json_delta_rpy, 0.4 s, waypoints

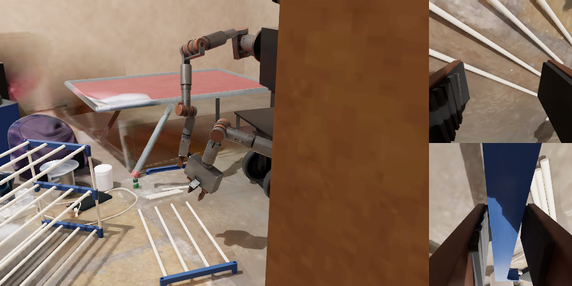R 444 -219 133, 26 1 -97, 29 95 9, 21. L 520 303 223, 21 -30 -93, 51 -78 37, 46. Camera 942 1677 958, -32 -88 -34, -94 34 0

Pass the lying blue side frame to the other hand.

{"right": {"position": {"x": 39.2, "y": 82.3, "z": 39.1}, "rotation": {"roll": 5.6, "pitch": 9.3, "yaw": -25.4}, "grip": 0.00}, "left": {"position": {"x": -1.0, "y": -142.9, "z": 40.6}, "rotation": {"roll": -15.6, "pitch": -7.4, "yaw": -16.8}, "grip": 0.65}}
